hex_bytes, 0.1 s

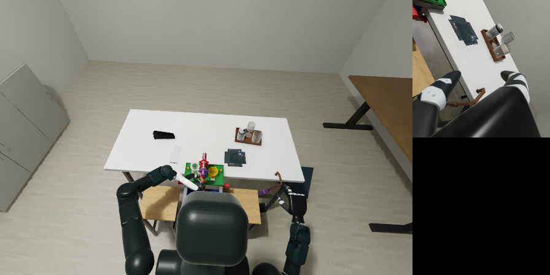R 421 929 394, -31 38 87, 48 -73 49, 51, tips 10 62 189, 26 129 188, 7 87 132, -14 98 127, -34 112 121. L 5 1033 500, 77 42 48, 42 23 -88, 37, tips 10 97 186, 0 140 196, 15 94 146, 37 102 140, 57 114 132. Camera 1134, 2 78 62, 100 -2 0

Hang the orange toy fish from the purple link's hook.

8008008008008008007248008008008008008008008008008008008008008008007FA80D819800800800CD5800800800800800800800800800800800800800800800
